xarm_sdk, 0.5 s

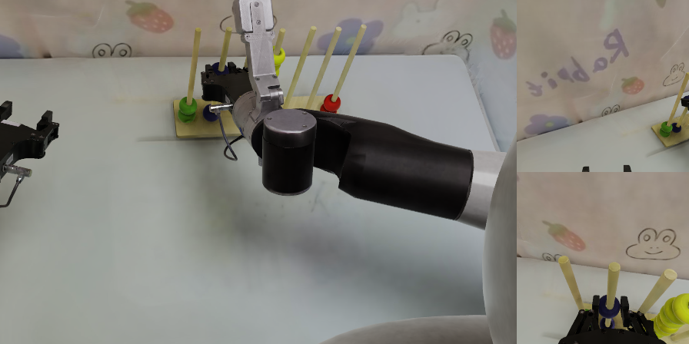R 560 84 129, 84 18 -52, 20 -98 -2, 26. L 443 338 182, 84 -23 -50, -26 -97 0, 42. Camera 0 204 860, 47 -19 -86, -9 -98 16
right.set_servo_cartesian([559.7, 84.3, 129.3, -177.4, -58.7, 9.0])
right.set_gripper_position(323)
left.set_servo_cartesian([442.6, 338.2, 181.8, -180.0, -59.9, -15.2])
left.set_gripper_position(520)

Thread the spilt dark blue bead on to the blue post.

right.set_servo_cartesian([556.1, 84.7, 67.2, -177.7, -62.2, 9.4])
right.set_gripper_position(312)
left.set_servo_cartesian([442.7, 338.1, 182.0, -180.0, -59.9, -15.1])
left.set_gripper_position(531)
